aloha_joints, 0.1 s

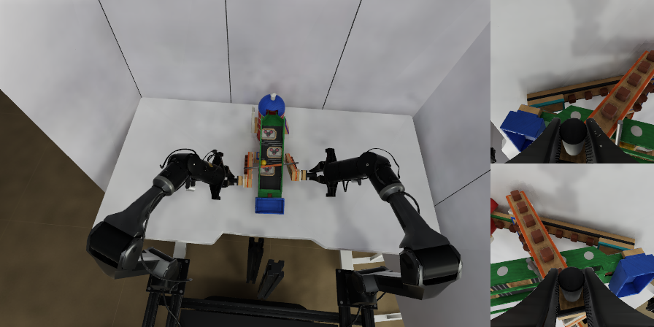R joints 13 80 -61 31 56 83, 291 -142 168, 26 51 -82, -95 -3 -32, 18. L joints -22 76 -55 -26 50 -96, 264 124 146, 24 -48 -84, 97 3 26, 17. Camera -149 49 993, 49 3 -87, 7 -100 1
[-0.381, 1.327, -0.959, -0.461, 0.867, -1.671, 0.17, 0.232, 1.393, -1.072, 0.542, 0.970, 1.457, 0.18]

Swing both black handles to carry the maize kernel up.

[-0.376, 1.333, -0.974, -0.460, 0.881, -1.665, 0.00, 0.234, 1.397, -1.085, 0.541, 0.971, 1.459, 0.00]
